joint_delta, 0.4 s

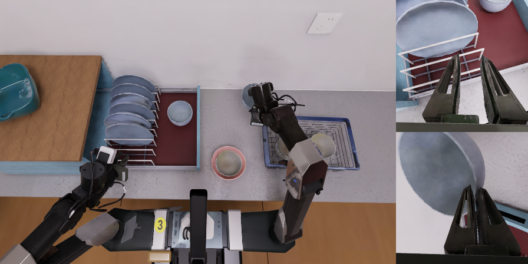R joints 20 109 -108 51 -15 113, 424 -219 251, 56 -4 -83, -82 11 -56, 2. L joints -31 53 -44 20 15 -6, 222 253 271, 80 -24 -55, -29 -96 0, 19. Camera 5 -1 1025, 38 0 -92, 1 -100 1

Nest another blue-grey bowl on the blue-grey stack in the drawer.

R606666270547523439498 L500500500500500500501
